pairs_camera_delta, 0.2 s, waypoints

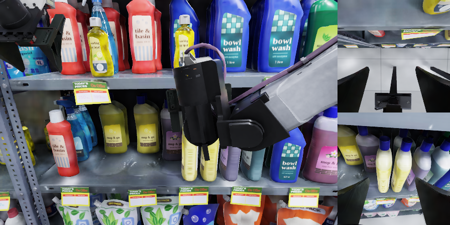R 80 9 465, 13 -27 95, 98 -8 -16, 86. L -301 -112 416, 2 44 90, 100 1 -3, 87. Camera 76, -2 -94 -33

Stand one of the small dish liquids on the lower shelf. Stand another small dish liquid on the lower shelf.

R: position x=-25 y=-34 z=-16 rotation rx=+0.0 ry=-8.3 rz=+2.7 grip=+1 | L: position x=+8 y=-4 z=-3 rotation rx=+3.4 ry=-2.5 rz=-1.4
